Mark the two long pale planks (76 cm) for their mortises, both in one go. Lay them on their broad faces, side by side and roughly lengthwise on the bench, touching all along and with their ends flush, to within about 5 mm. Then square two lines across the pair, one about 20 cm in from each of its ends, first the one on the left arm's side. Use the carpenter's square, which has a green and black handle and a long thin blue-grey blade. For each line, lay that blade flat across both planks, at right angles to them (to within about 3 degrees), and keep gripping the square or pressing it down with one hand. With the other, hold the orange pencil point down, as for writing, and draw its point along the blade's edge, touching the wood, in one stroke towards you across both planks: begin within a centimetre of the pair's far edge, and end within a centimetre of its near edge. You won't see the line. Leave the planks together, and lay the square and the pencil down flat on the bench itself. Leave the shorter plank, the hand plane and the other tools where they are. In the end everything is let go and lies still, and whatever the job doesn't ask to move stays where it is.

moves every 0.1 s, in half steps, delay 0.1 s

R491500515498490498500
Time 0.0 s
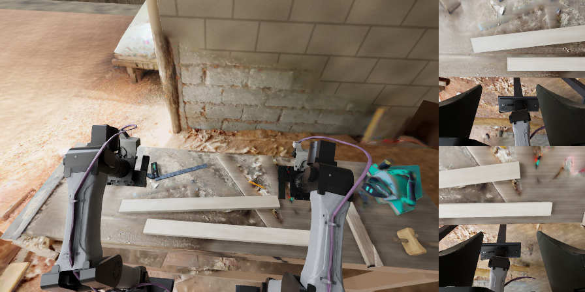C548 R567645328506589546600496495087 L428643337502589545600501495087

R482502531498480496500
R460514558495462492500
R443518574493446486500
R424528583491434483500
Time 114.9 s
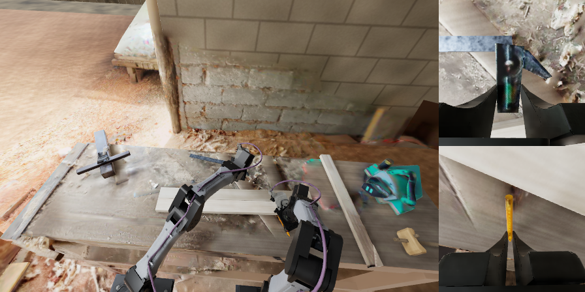C548 R581717323499599515591494542007 L527711392511575565598503480037

R491522479490494501494 L475504510512474499490
R493520482490494501494 L479508509512480499490
R493518482492494501494 L480514505508486503490
R491518483492494501494 L478518499504490506490
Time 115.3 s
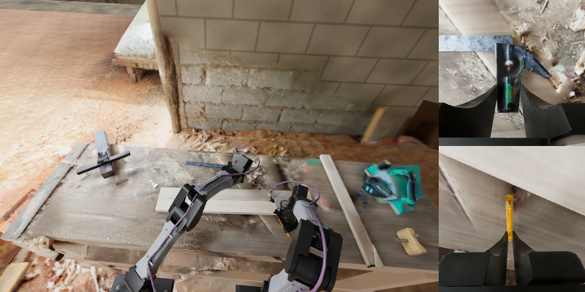C548 R581718322499599514591495542007 L526716393506572569599501490037

R491518483492494501494 L478516495501492508490
R491518483492494501494 L478514495499492508490
R491518481492494501494 L478514493499494508490
R491518481490494501494 L480516493499494508490
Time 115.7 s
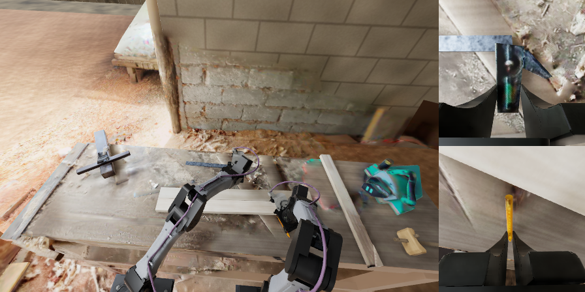C548 R581718322499599514590495542007 L526716393506571570600500491037

R493514486492496501494 L481516491497494508490
R495512488494496502494 L481516491497494508490
R495512490494496502494 L481516491497494508490
R495512490494496502494 L481514491497494508490
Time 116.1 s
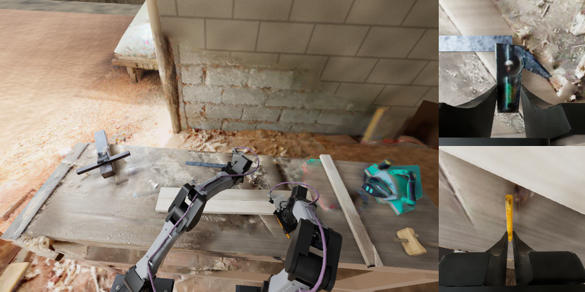C548 R580719321499599513590495543007 L526716393506571570600500491037

R495512490494496502494 L481516491497494508490
R495510490494496502494 L481516491497494508490
R495510490494496502494 L481514491497494508490
R497508490 L481516491497494508490
R497508490 L481514491497494508490
R497508490 L481514491497494508490
R497508490 L481516491497494508490
R497508490 L481516491497494508490
R497508490 L481516491497494508490
R497508492 L481514491497494508490
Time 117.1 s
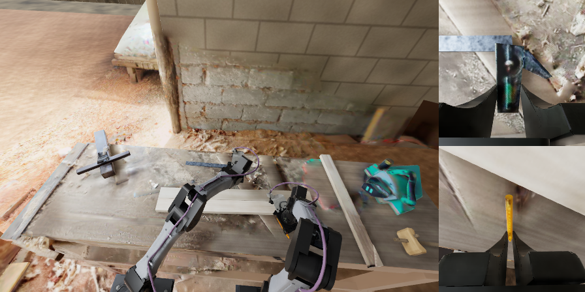C548 R580719321499599512590496544007 L525716393506571570600500491037

R495508492 L481514491497494508490
R497506492 L480514493497494508490
R497506492 L482514493497494508490
R497506492 L482514493497494508490
R497506492 L482514493497494508490
R497506492 L482514493497494508490
R497506492 L482514493497494508490
R496506494 L484514493497496508490
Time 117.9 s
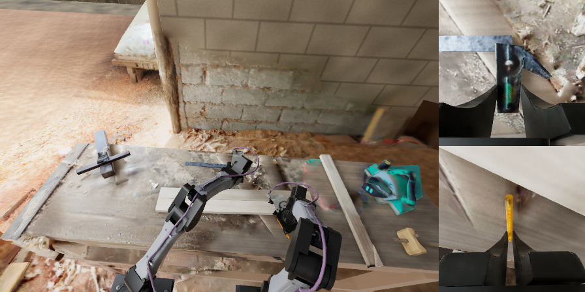C548 R580719321499599512589495544007 L525716393505571571600500492036

R496506494 L486512493498498506490
R496502494498500502524 L490508495498500506521
R496498494498500502524 L490504493498500506521
R503474512508500497518 L500478504504500502518
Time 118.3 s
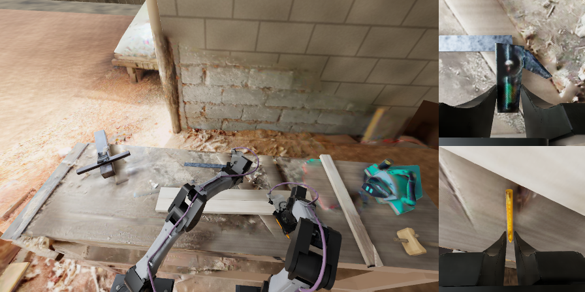C548 R580720320499599511589496545020 L524716393502571571600502495046

R514446535521500491500 L515454511509504493500
R516424537521500491500 L517432511507504492500
R514404537521500491500 L517408511506504494500
R514384537521500491500 L519372513511504491500
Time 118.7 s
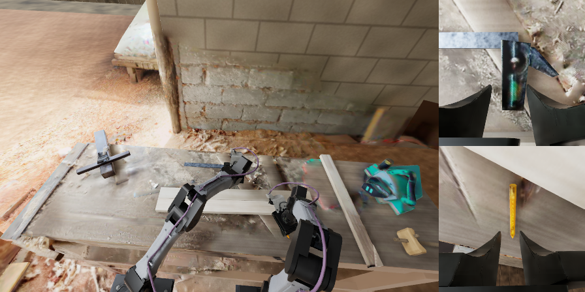C548 R580717320498599510589497545029 L522716392499573569600505496056

R512372533523502491500 L527340522517504485500
R512366531525504492540 L507310520519504483531
R512366529526508494540 L489280521523504479531
R522368537536524498540 L442286524519504481518
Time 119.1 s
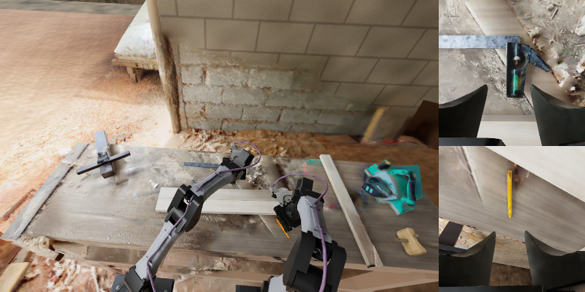C548 R580701321499599512589495545057 L521704391498574567600507495077

R529368546546540503519 L400304530515502485500
R531362544553552509510 L368340524509504491500
R526358538555556514500 L357380509502506496500
R518364531553552517500 L363410487496510500500
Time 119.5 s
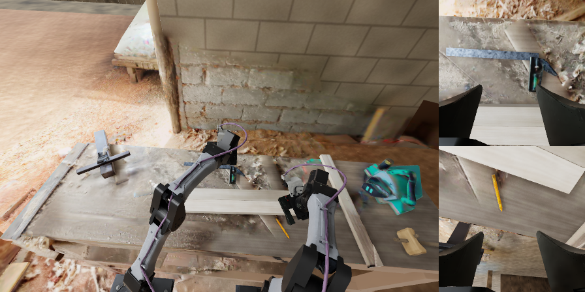C548 R585685325502596527595490529086 L502679395498571570600504500086

R512374527549548517500 L371420476494514500500
R507392518541540517500 L376418464496514498500
R503404514537532514500 L376410458498516496500
R501416512531524510500 L379410446500516496500
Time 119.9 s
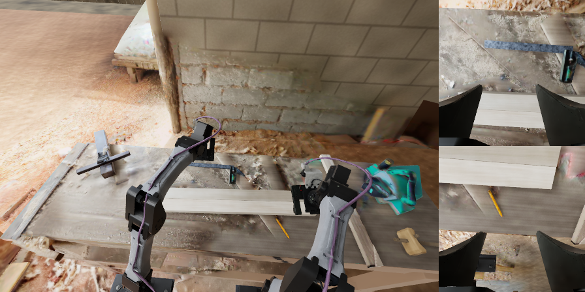C548 R588672328504590543600494505086 L476671390494576564600507501086

R499422510530520508500 L382414440502516496500
R497434508526514504500 L389424427502516494500
R496442506522510501500 L393430419502516494500
R496448506518506499500 L400446411500516494500
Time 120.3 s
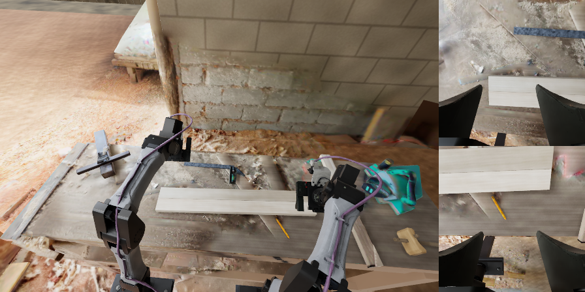C548 R589668329503588548600498497086 L452661379493579561600508501086

R498450506518506499500 L408458408500516494500
R500450506518504497500 L418472401500518494500
R500452504516504497500 L427480395498518494500
R500452504516504497500 L444486400501518492500
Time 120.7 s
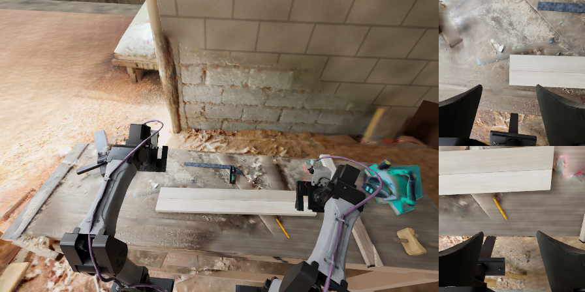C548 R588667329503588548600499496086 L433658361494583556600507502086

R500452504516504497500 L458488411503518492500
R500452506516504497500 L475494428505518490500
R500452506516504497500 L484498441505518490500
R500452506516504497500 L497494460507518492500
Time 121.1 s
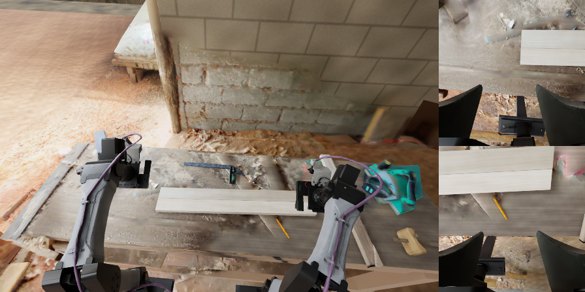C548 R588667329503588548600499496086 L422660344496586552600504501086

R500454504516504497500 L504486472509516493500
R500454504516504497500 L511480489512514495500
R500460504514504497500 L512480499512512495500
R500466504512504499500 L512482505510510495500
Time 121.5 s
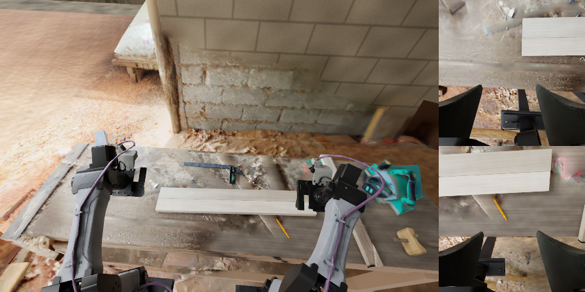C548 R588665329504587550600498496086 L421661338499586551600503498086

R500470502512504499500 L511482509510508497500
R500470502512504499500 L509482509510508497500
R500470502510504499500 L509482509510508497500
R500470502510504499500 L509482509510508497500
R500470502510502499500 L509482509510508497500
R500472502510502499500 L511482509510508497500
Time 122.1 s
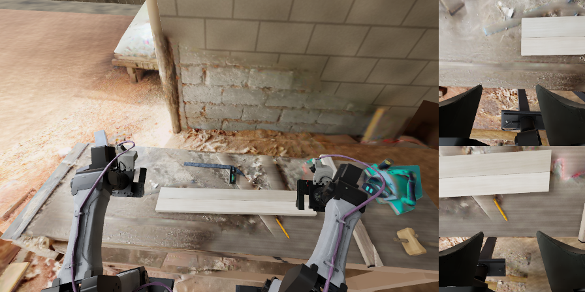C548 R588665329504586550600499495086 L421661338500586551600502497086

R500472502510502497500 L509484509508506497500
R500472502510502497500 L505486508508504497500
R500472502510502497500 L503488508506504498500
R500472502510504497500 L503488508506504498500
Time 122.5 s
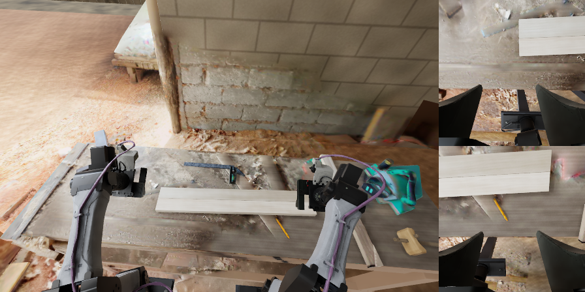C548 R588665329504586550600499495086 L422660338502585552600501495086

R500472502510504497500 L503488508506502498500
R500472502510502497500 L501488508506502498500
R500472502510502497500 L501488508506502498500
R500472502510502497500 L501488508506502498500
R500472502510502497500 L501488508506502500500
R500472502510502497500 L501488508506502500500
R500472502510502497500 L501488508506502500500
R502474502510502499500 L502488506506502500500
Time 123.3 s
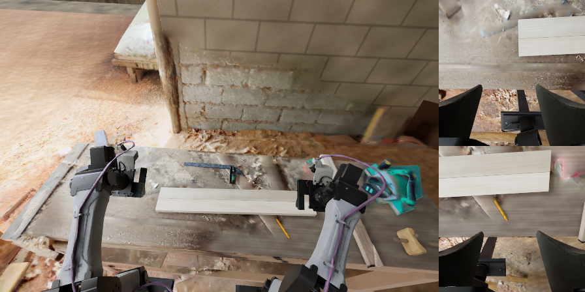C548 R588664329504586551600498495086 L422660338502585552600501494086

R502482504508502499500 L501488508506502500500
R502492504 L502488506506502500500
R500498504 L502488506506502500500
R502498504 L502488506
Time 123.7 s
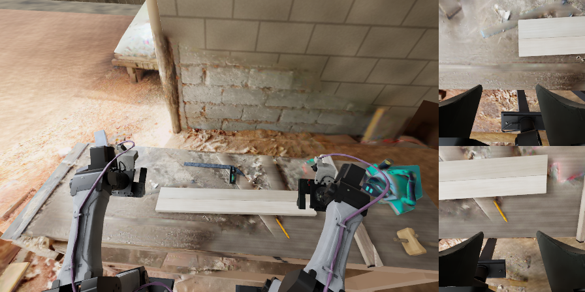C548 R588661329505584554600497494086 L422660338502585553600501494086

L502488506
L502490506
L502490504
L502490504
L502492504
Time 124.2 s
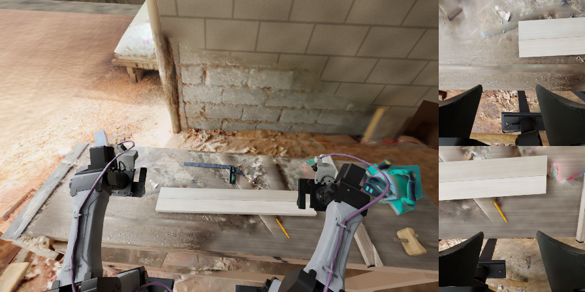C548 R588661330505584554600497494086 L422660339502585553600501494086

L502492504
L502492504
L502492504
L502492504
L502492502
L502492502
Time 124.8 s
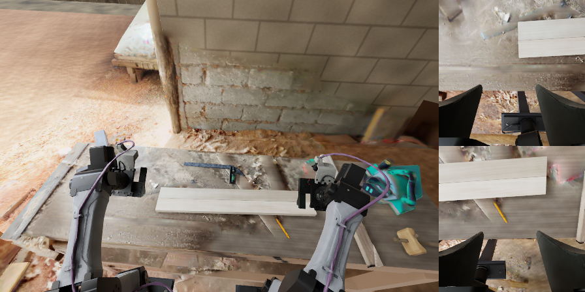C548 R588661330505584555600498494086 L422659339503584554600501494086

done
